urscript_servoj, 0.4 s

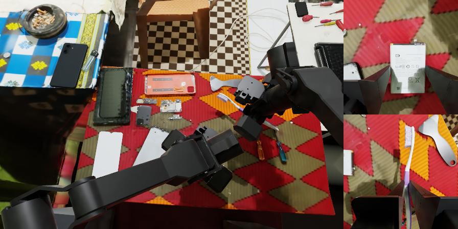R joints 11 110 82 -53 -11 -48, 380 -206 64, 11 22 -97, 86 -50 -1, 7. L joints -60 123 89 -42 -7 -25, 246 -77 18, 22 -15 -96, -56 -83 0, 59. Camera 133 -14 677, 34 3 -94, 8 -100 0
servoj([0.1881, 1.9249, 1.4281, -0.9182, -0.1935, -0.8455]) # right
rq_move(235) # right
servoj([-1.0468, 2.1481, 1.5592, -0.7383, -0.1225, -0.4341]) # left
rq_move(79) # left

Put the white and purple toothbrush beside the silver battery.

rq_move(255) # right
servoj([-1.0442, 2.1545, 1.5540, -0.7288, -0.1147, -0.4319]) # left
rq_move(39) # left
